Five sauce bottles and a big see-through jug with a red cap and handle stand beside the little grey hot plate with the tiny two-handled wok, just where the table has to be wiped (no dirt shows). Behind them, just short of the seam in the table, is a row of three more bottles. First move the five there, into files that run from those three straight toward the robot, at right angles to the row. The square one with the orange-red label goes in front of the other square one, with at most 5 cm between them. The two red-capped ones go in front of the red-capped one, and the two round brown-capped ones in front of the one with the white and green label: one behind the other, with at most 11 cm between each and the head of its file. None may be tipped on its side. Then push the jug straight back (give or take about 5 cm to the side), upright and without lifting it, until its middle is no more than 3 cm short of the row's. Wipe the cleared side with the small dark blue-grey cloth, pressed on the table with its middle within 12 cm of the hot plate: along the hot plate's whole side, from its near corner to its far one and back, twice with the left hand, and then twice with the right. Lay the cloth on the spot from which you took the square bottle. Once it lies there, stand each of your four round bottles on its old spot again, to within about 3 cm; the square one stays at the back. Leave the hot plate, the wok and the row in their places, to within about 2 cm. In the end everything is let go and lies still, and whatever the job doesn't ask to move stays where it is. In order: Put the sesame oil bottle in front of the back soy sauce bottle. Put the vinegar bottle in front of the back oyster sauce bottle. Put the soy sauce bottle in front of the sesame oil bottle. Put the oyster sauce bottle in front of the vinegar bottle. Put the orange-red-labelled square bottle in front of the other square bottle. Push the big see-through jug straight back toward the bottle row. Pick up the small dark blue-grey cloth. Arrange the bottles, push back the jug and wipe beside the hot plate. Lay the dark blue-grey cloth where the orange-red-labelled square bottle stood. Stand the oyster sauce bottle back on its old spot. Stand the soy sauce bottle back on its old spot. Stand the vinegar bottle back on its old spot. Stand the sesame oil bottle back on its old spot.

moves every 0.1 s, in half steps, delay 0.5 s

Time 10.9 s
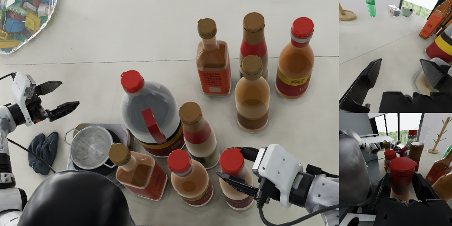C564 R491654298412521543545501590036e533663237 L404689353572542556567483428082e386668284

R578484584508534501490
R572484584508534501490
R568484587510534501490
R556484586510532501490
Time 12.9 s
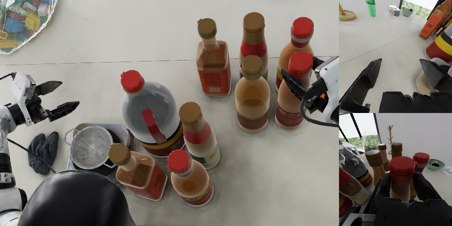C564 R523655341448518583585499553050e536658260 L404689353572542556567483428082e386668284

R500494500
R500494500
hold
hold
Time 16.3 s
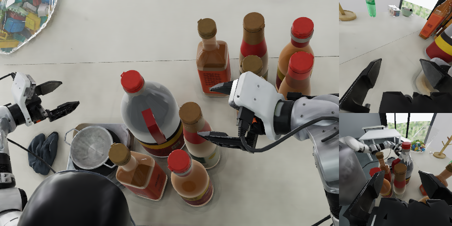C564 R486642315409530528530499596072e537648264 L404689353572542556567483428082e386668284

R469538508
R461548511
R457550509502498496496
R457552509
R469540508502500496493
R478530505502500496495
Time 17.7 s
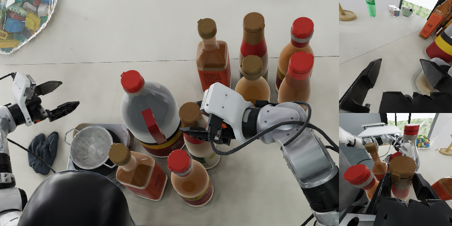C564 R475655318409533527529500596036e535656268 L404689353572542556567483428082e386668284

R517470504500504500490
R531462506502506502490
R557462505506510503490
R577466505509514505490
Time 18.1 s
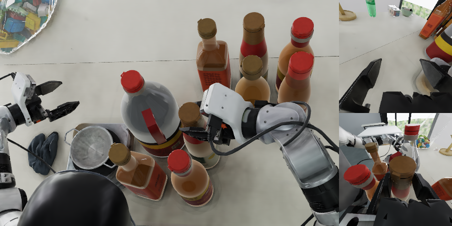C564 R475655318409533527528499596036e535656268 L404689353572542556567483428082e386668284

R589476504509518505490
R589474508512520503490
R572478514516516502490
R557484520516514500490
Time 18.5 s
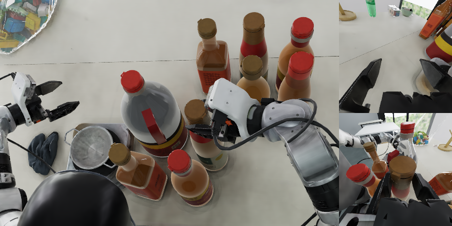C564 R478655319411537528531502595035e535654268 L404689353572542556567483428082e386668284

R530492517514508500490
R515496508510504501490
R502498502508500501490
R502502502506500499490
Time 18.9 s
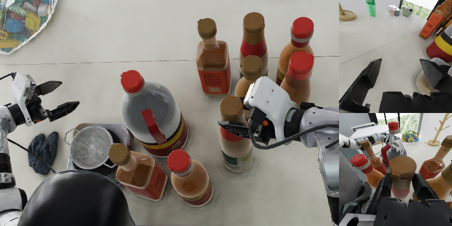C564 R492654319415536538542505591035e537652260 L404689353572542556567483428082e386668284

hold
hold
R500500500502500500532
R502498500502500500532
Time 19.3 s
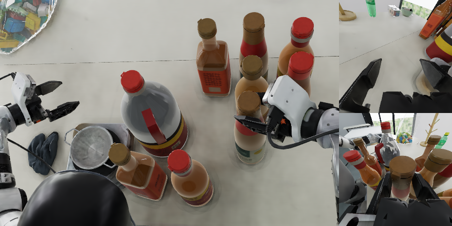C564 R500655322417534545548501588035e537654259 L404689353572542556567483428082e386668284

R502498500500500500526
R500498500500500500507
hold
hold
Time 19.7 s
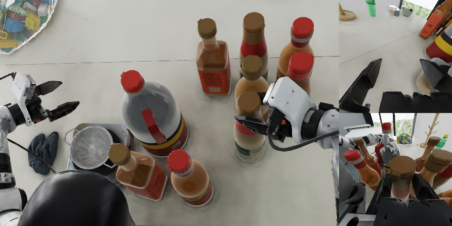C564 R499655322417532545548500588037e537654258 L404689353572542556567483428082e386668284

R504482498500500502500
R506464495502502504500
R505424493508500513500
R499394490511498523500
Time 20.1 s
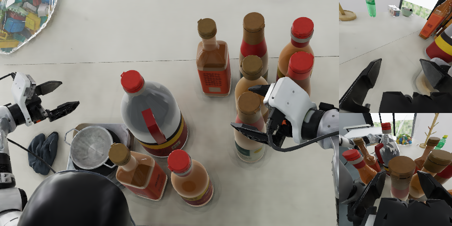C564 R500655322417532546548499588065e537654258 L404689353572542556567483428082e386668284

R469410461509484525506
R442444434505472522506
R423492412501462510506
R419518405500460500500
R429532410499462494500
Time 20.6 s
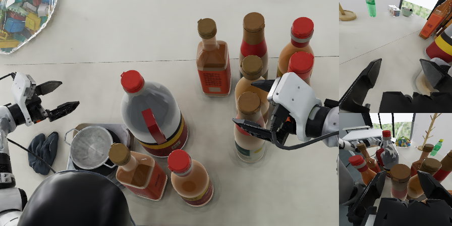C564 R501647322417528548549497587065e537652258 L404689353572542556567483428082e386668284

R436532417499466494500
R457522443500476496500
R472516463498484498500
R488506483498492500500
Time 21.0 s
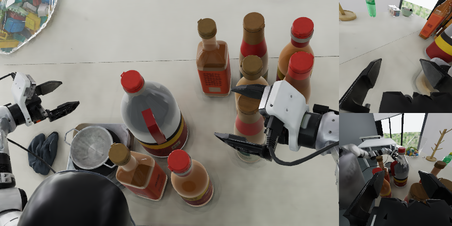C564 R492639311408519534535499594072e537652257 L404689353572542556567483428082e386668284

R493504493
R498502496
hold
hold
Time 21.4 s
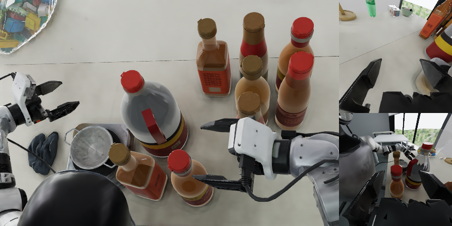C564 R482644299404523519519498598073e537656254 L404689353572542556567483428082e386668284

hold
hold
hold
hold
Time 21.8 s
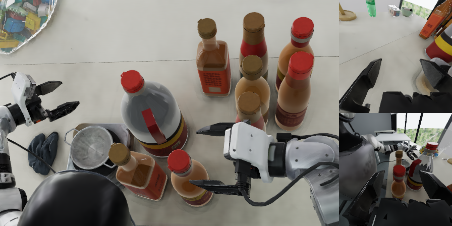C564 R481645297404524516516497599073e537656254 L404689353572542556567483428082e386668284

hold
hold
hold
R492510501
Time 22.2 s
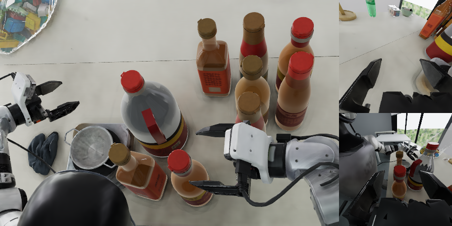C564 R481645297404523516516498599073e537657254 L404689353572542556567483428082e386668284

R482522502500502500500
R468538504
R459550507
R455554507502504498495
R455556507502504498495
R466542504502504498493
R478530503504502496495
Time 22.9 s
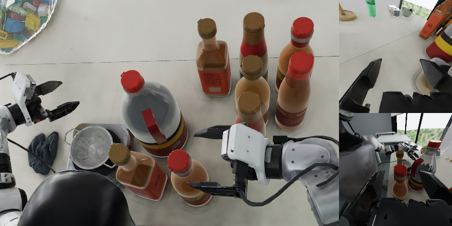C564 R479647297404522515516500599073e536658254 L404689353572542556567483428082e386668284

R488516501504500496460
R494506503504500498460
R498500502502500500460
R498498500502500500466
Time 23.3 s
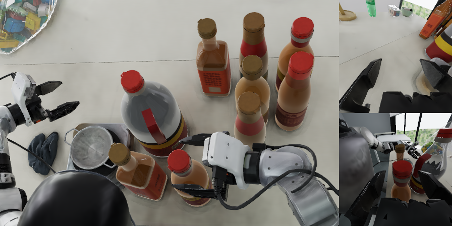C564 R471655298404521517517501598068e534664254 L404689353572542556567483428082e386668284

R498498500504500500467
R500500500504500498467
R500490500
R500478500
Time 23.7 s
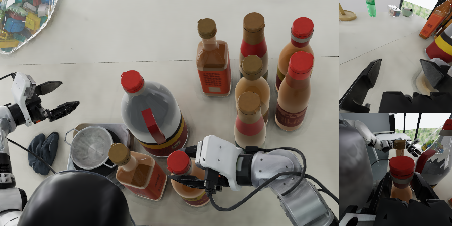C564 R469658298404522518518500598035e534666254 L404689353572542556567483428082e386668284

R514470502502504500490
R524462501502504504490
R553468504505512506490
R573478504504516504490
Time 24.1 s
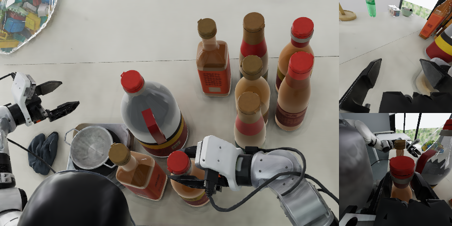C564 R469658298404522518518500598034e534666254 L404689353572542556567483428082e386668284

R593486503504524504490
R602482508510528501490
R606482510512532501490
R608482512512534499490
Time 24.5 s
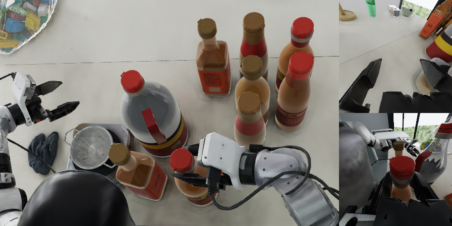C564 R472656298405525520521501598034e535663253 L404689353572542556567483428082e386668284

R607484520510538499490
R606486528508538497490
R598488545506538497490
R591490556506538497490e511476507
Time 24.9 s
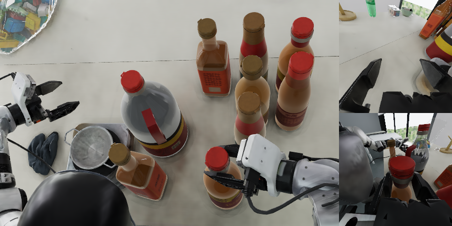C564 R488655299409524533534503594034e534663244 L404689353572542556567483428082e386668284

R574494566506534497490e514476518
R561496574506530497490
R539500562506522499490
R528508551504518498490
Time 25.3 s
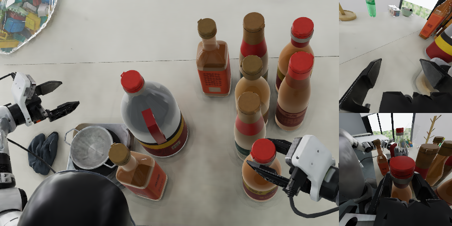C564 R506655303418523553554502584034e533663240 L404689353572542556567483428082e386668284

R513512529504510498490
R506508515506504497490
R503502506508500497490
R500502504
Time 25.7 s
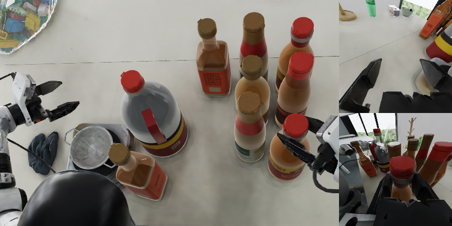C564 R518655314431524568570501571034e535660243 L404689353572542556567483428082e386668284

hold
hold
R502500500500500500533
R502500500500500500533
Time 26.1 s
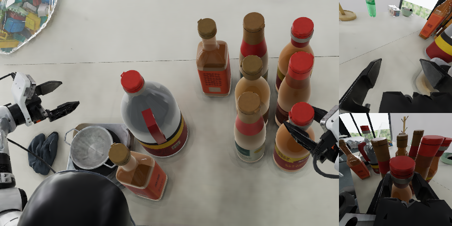C564 R521659319435524572574501567034e535661245 L404689353572542556567483428082e386668284

R502498500500500500528
R500496500500500500508
hold
hold
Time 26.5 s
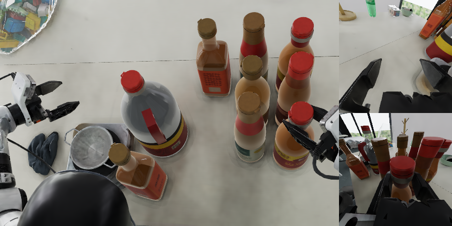C564 R521659319434522572574499567034e535662246 L404689353572542556567483428082e386668284

hold
hold
hold
hold
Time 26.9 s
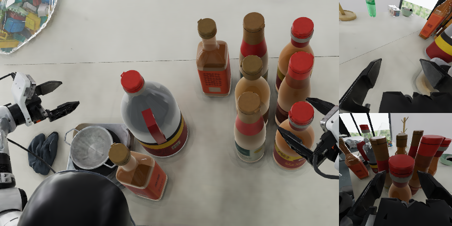C564 R521659319435523573574499567065e535662246 L404689353572542556567483428082e386668284

hold
R496482502502498502500
R495466507504496504500
R481434510509488509500
R469414510512482513500
R441412497510474517500
R422424485508470521500
R400446469508466521505
R389464461508466519505
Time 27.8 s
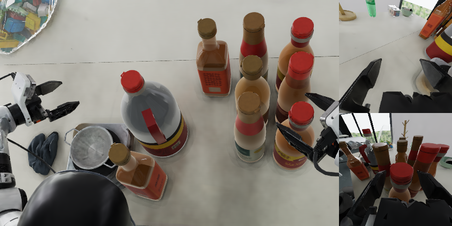C564 R521656320434522572573498568065e535660247 L404689353572542556567483428082e386668284

R382484453506466517505
R381492449508466515500
R383506449506468515500
R381516449504470516500
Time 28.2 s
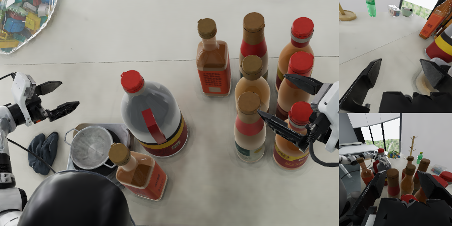C564 R510638320422508562562498579066e537657253 L404689353572542556567483428082e386668284

R381520449504470518500
R383522449504472518500
R394524456502476518500
R407524460502480516500
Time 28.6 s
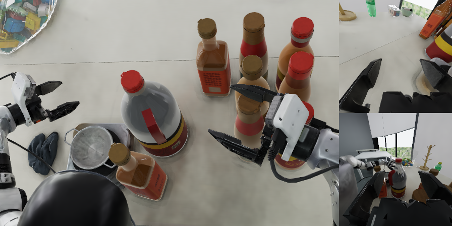C564 R490635312411496545545498589071e535662255 L404689353572542556567483428082e386668284

R437518475501488510500
R458514485500492504500
R479508494
R490504499
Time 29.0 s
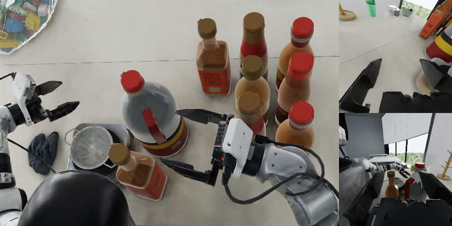C564 R470637303405485529529499596072e530671258 L404689353572542556567483428082e386668284

R494502501
R496502500
R496502500
hold
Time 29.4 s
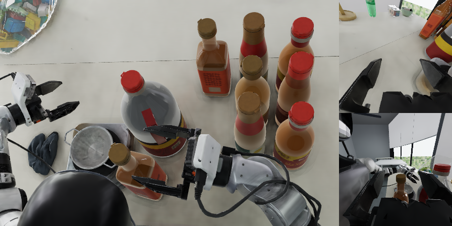C564 R460640298405480522522500598072e526677260 L404689353572542556567483428082e386668284

hold
hold
hold
hold
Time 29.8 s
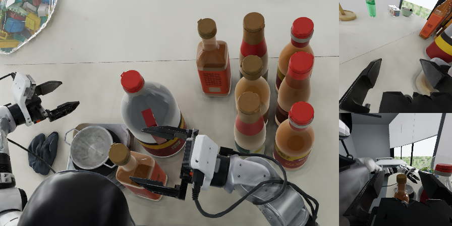C564 R459640298404480521522500598072e525677260 L404689353572542556567483428082e386668284

R491510505500504502500
R479522508500506504500
R461540513503510506500
R449552514503514506500
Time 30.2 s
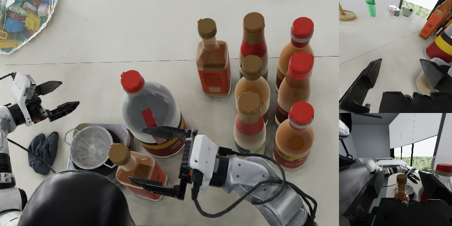C564 R459640298404479521522500598072e525678260 L404689353572542556567483428082e386668284

R443558515505514506500
R443556513505514506500
R457542509504510504493
R468530502504506502493e484508488
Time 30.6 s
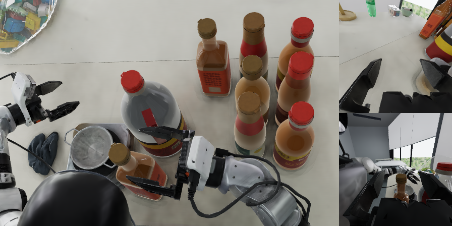C564 R457642299406477523524501597072e521681259 L404689353572542556567483428082e386668284

R481514496504500500460e502500498
R489504495502498500460
R496498496500498500460
R498496496500500500467
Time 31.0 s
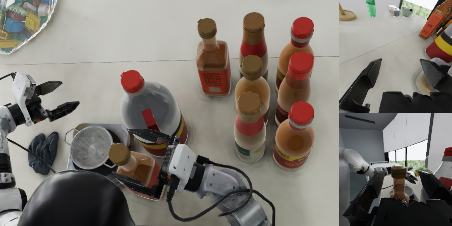C564 R448651303410472533534502594071e512688255 L404689353572542556567483428082e386668284

R498496496500500500467
R498498496500498500467
R497498494
R498498496
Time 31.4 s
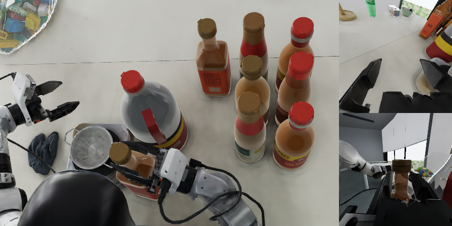C564 R445654303410471533535500594034e510688253 L404689353572542556567483428082e386668284

R498498496
hold
hold
hold
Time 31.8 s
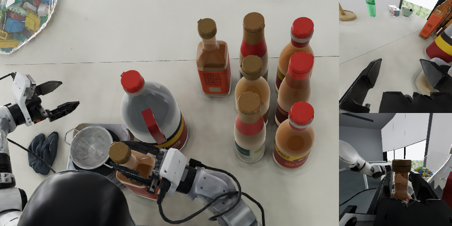C564 R445654303410472534535500594034e510688254 L404689353572542556567483428082e386668284

hold
R502488500
R502478500
R516470498502502502490
R530462499504506504490
R560468499504514504490
R583478503504520504490
R601486517504532504490
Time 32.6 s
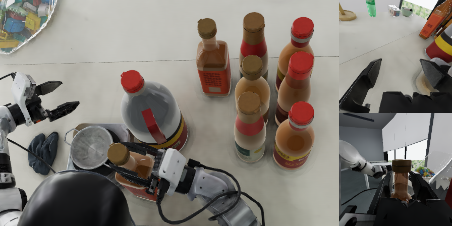C564 R445654303410472533534501594034e510688254 L404689353572542556567483428082e386668284

R606478526509540505490e531470438
R598478543511550505490e521478455
R587480556510554503490
R575480570510560503490
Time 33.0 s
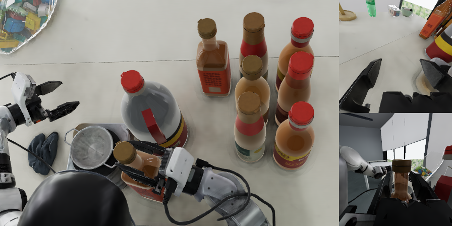C564 R451652303410475536537502593034e514686253 L404689353572542556567483428082e386668284

R565488575508564499490
R553492576506564499490
R541494574504562498490
R530494571504562498490e481518548
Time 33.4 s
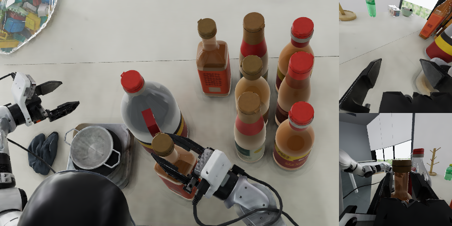C564 R467651307421475555557502582034e519682243 L404689353572542556567483428082e386668284

R528494569504562498490e478516557
R524494566504562498490
R526496565504562498490
R525498560504560496490
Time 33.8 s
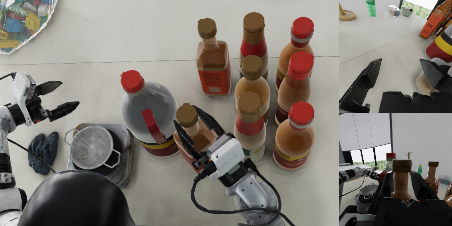C564 R477650320446473579582502557034e516685245 L404689353572542556567483428082e386668284

R527498555504558496490
R523506542504546496490
R518508530506534495490
R514508517506520495490
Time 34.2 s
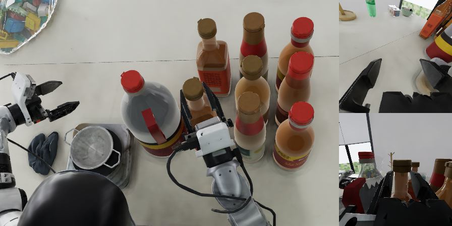C564 R480650331472473592596502529034e512688253 L404689353572542556567483428082e386668284

R509498507510512499490
R506500501508506499490
R506502499506504499490
R506502499
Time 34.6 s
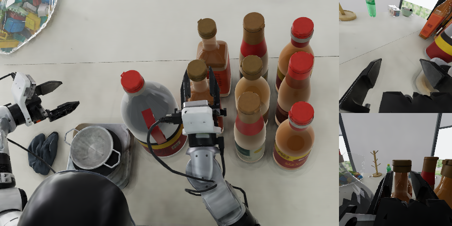C564 R483653342504476597600500496034e503690263 L404689353572542556567483428082e386668284

R504502500
R504502502502504498533
R504502502502504496533
R506502501500504496528
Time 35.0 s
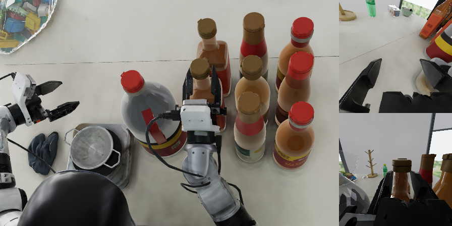C564 R484654343509473596600500490034e502690264 L404689353572542556567483428082e386668284

R506498499502504496509
R504498500
hold
hold
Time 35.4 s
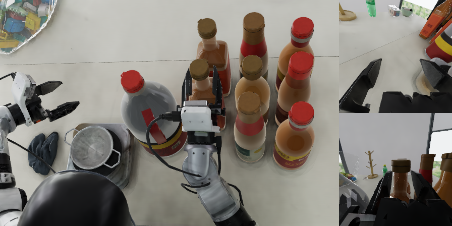C564 R484655343509472596600500490038e502690263 L404689353572542556567483428082e386668284

hold
hold
R492506487498494504500 L505494491504500498500
R485512472499488508500 L508488481506502495500
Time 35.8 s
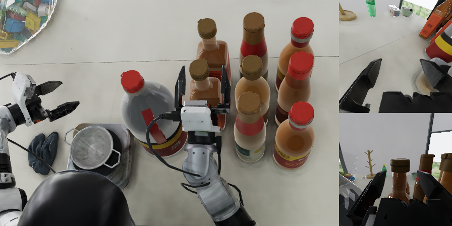C564 R485655343510472595599499489066e502690263 L404689353572542556567483428082e386668284

R473522441495474513500 L522470461511504493500
R465528420494462515500 L530456450515506490500
R465534405489450511505 L547446438515506492500
R471534403489444509505 L555442435512506497500
R483536403486442504506 L566442430506508503493
